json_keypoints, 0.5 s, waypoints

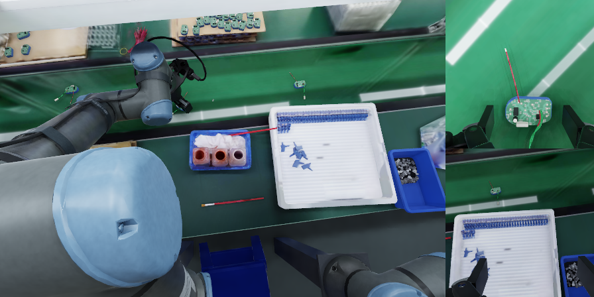R 380 -371 430, 50 0 -87, -2 -100 -1, 88. L 621 224 7, 11 -9 -99, -66 -75 0, 70. Camera 225 77 738, 28 -2 -96, -3 -100 1
{"right": {"points": [320.8, -370.3, 533.9, 381.7, -316.9, 430.2, 379.3, -424.4, 429.2]}, "left": {"points": [608.5, 234.6, 125.7, 591.6, 190.0, 6.7, 650.9, 258.3, 7.0]}}

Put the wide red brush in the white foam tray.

{"left": {"points": [602.5, 281.8, 187.0, 578.0, 251.6, 67.2, 640.1, 296.2, 67.7]}}
